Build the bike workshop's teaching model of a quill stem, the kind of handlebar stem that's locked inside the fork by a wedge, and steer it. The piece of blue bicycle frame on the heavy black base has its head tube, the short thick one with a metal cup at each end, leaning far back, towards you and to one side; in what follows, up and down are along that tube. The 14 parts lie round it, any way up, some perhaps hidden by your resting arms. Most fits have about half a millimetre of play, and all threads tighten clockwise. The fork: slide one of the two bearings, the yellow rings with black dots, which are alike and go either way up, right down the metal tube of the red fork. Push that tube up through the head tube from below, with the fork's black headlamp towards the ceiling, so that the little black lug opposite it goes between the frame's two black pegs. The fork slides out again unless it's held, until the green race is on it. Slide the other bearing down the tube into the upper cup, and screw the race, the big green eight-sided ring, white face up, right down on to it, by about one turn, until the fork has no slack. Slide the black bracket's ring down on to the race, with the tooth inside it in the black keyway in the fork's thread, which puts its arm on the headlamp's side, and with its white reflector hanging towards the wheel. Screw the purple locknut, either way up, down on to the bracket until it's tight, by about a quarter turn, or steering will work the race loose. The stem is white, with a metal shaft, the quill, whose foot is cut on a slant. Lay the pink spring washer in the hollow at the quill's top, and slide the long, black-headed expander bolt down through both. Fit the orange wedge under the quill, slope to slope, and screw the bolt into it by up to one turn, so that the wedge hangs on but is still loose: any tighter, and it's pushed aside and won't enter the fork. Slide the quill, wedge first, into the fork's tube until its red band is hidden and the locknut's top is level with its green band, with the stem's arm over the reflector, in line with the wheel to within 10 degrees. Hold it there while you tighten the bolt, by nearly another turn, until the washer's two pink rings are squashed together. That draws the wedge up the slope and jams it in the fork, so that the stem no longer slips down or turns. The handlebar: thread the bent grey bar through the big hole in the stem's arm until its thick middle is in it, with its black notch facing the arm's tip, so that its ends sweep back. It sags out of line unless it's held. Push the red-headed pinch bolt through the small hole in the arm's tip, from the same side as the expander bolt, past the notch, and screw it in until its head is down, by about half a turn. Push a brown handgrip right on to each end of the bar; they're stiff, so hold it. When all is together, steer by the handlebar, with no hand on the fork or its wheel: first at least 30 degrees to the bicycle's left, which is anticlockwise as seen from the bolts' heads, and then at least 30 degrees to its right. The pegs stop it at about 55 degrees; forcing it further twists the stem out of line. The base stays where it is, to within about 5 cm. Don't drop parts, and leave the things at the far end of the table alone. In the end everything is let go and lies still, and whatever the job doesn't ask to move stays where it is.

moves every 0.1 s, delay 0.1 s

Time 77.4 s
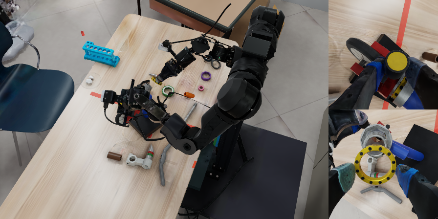C556 R490751455423553463511567573046e582744466 L460768435464583544518460590022e521737381

R496507497
R495506496e497499507
R494504496e496499508
R495505497
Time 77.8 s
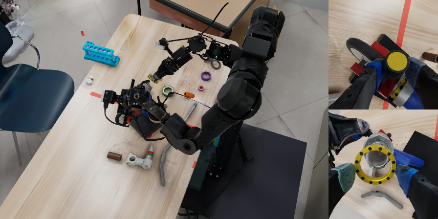C556 R489753453424553463512568572046e580744468 L460768435464583544518460590022e521737381

R497503498
hold
hold
hold
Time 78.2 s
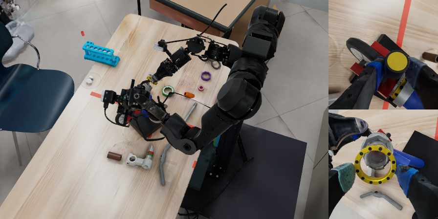C556 R489754452424554462512568573046e579744469 L460768435464583544518460590022e521737381

R497502499 L499500500
R496505498500499499490
R496505496
R496504496
R497503497
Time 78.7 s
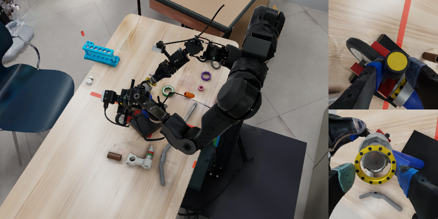C556 R487756451425555462513568572046e578744469 L460768435464583544518460590022e521737381

hold
Re500499505
Re501499505
hold
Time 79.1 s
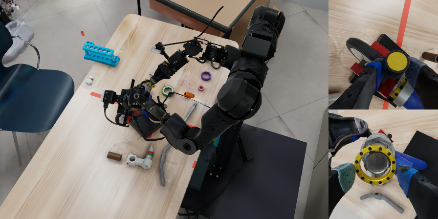C556 R487756451425554462512568572046e577744469 L460768435465583544518460590022e521737381

L501500500
hold
R499502499
R498503499 L501500501
R498504497
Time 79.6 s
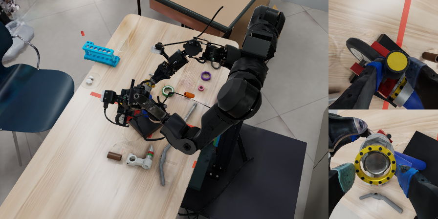C556 R486757451425554462512568573046e577744469 L460768435465583544518460590022e521737381

R497503497
R497503496
R496504495
R500500500
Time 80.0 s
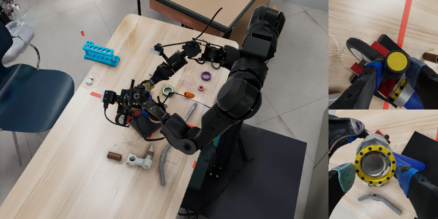C556 R485758451425555463513567573046e577744469 L460769435463583543517461590022e521737381

R500500500 L501499502
L501499501
R501500500 L500500501
R502500500
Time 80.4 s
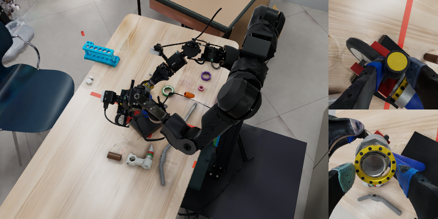C556 R485758451425555462512567573046e577744469 L460769435464583543517461590022e521737381

R502499500 L500501500
R502499500 L499501500
hold
L499501499
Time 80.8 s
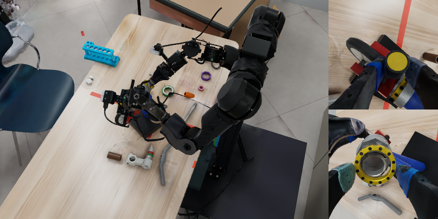C556 R485758451425554462512567573046e577744469 L460768435464582544518460590022e521737381

L499501498
R503498501 L499501498
R504497501500501500490 L499501499
R506495501 L498501498
R508494502 L499501498
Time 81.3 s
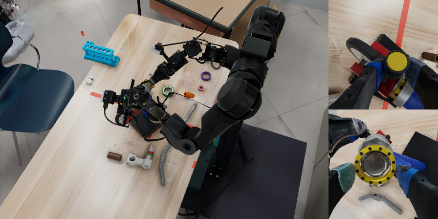C556 R486757451425554462512568573046e578744469 L460768435465582545518459590022e521737381

R505497502
R501500500 L500501499
R499502498 L500500499
R498502497 L501500500
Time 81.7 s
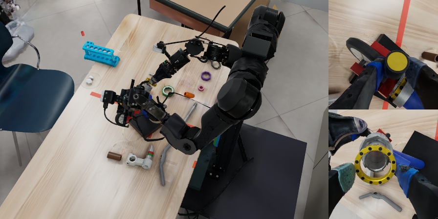C556 R488756452425554463512567573046e579744470 L460768435465583544518459590022e521737381

R498502497e499499505
R498502497e500499505 L502499501
R499502499 L502499501
L502499502
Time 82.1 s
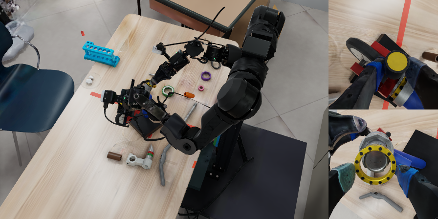C556 R487757451425554463513568573046e579744471 L460768435465583544518460590022e521737381

L501499502
L501498502
L501498502
L501498502
L501498502
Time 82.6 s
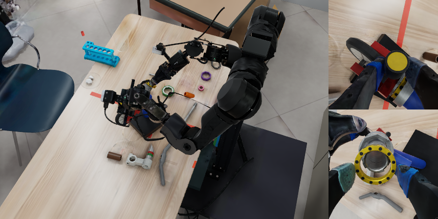C556 R487757451425554463512568573046e579744471 L460768435464583543518460590022e521737381

L501498502
R499500501 L501499502
R499499502
R499499501 L500499501
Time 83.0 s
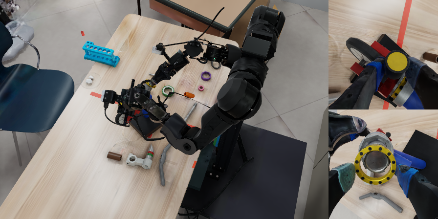C556 R487756451425554463512568573046e578744471 L460768435464583543517461590022e521737381

hold
L500500501
hold
L499500500
hold
L499501500
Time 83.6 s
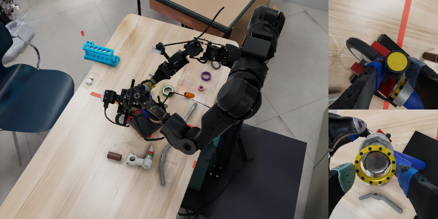C556 R487756451425554463512567573046e578744471 L460768435464583543518460590022e521737381

hold
L499501499
hold
R499502500
R498503499
R497503498
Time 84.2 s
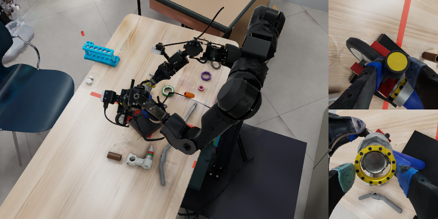C556 R487757451425555463513567573046e578744471 L460768435465583544518460590022e521737381

R496502497
R496502496
R497504495
R500500500
